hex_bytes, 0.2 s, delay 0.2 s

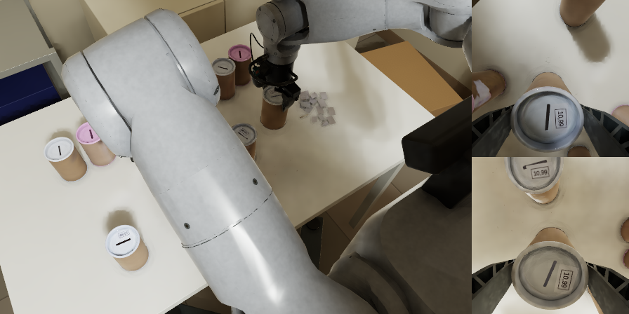R 104 716 636, 1 100 0, -56 1 83, 70. L -161 720 438, 0 100 -1, -100 0 9, 71. Camera 852, 0 84 54, 100 0 0

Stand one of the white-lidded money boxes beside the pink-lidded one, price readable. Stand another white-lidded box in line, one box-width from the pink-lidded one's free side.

88A6B88407F37E57914AD8A16E98068027F49BC4AC
